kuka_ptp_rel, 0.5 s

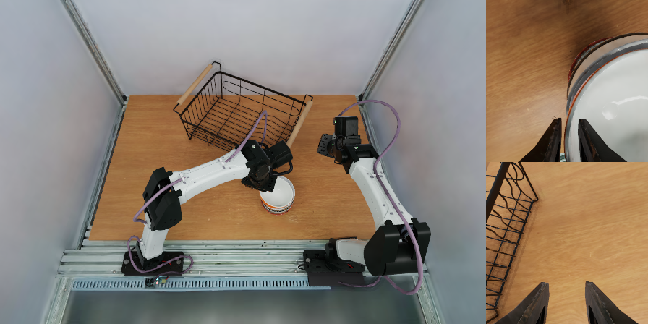R joints 5 72 60 -37 6 18, 353 -295 198, 66 -4 -75, -22 -97 -13, 28. L joints -61 114 106 -71 -5 -41, 219 -60 152, 16 -12 -98, -34 -94 6, 14. Camera -162 6 962, 50 -1 -86, -1 -100 0

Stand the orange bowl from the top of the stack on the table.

R: GRIP(27.4)
L: PTP_REL {A1 0.09, A2 -5.31, A3 -3.85, A4 3.99, A5 0.42, A6 0.08}
L: GRIP(0.0)
